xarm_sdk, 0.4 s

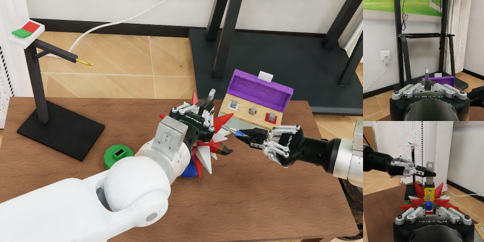R 437 -94 495, 53 77 -35, 82 -57 0, 14. L 499 -27 533, 79 -57 -22, -58 -81 2, 7. Camera 3 199 1130, 58 -21 -79, -13 -98 16
right.set_servo_cartesian([436.5, -93.6, 495.2, 179.9, -69.6, 55.6])
right.set_gripper_position(120)
left.set_servo_cartesian([499.2, -27.4, 532.8, 175.2, -77.1, -30.8])
left.set_gripper_position(59)

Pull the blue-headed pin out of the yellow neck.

right.set_servo_cartesian([376.3, -93.1, 497.4, 181.2, -67.7, 53.4])
right.set_gripper_position(0)
left.set_servo_cartesian([498.3, -25.6, 527.4, 175.3, -76.1, -30.8])
left.set_gripper_position(0)
